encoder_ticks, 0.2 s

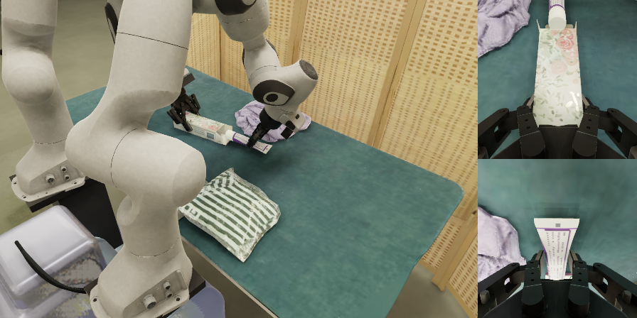R joints 20 29 -6 -123 52 138 -1, 504 -49 37, -13 46 -88, -95 -30 -1, 36. L joints -16 19 17 -144 -84 141 106, 434 185 25, 16 -55 -82, -96 -28 0, 54. Camera -196 -708 721, 54 56 -62, 72 -69 0
2275,2373,1981,646,2637,3621,2035,36,1862,2270,2236,405,1087,3654,3256,54

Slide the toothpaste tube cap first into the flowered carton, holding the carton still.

2285,2372,1981,643,2631,3633,2061,0,1862,2270,2236,405,1087,3654,3256,14
